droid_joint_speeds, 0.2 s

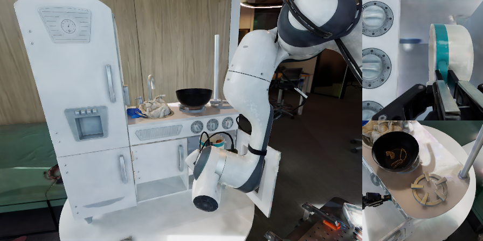R joints 14 36 20 -132 -112 84 72, 567 82 80, 77 -64 0, 0 0 -100, 14. Camera -5 536 453, 83 -45 -31, -48 -87 -3

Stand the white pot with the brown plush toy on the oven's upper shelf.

[-0.03, 0.13, -0.10, 0.19, -0.14, 0.08, -0.04, 1.00]
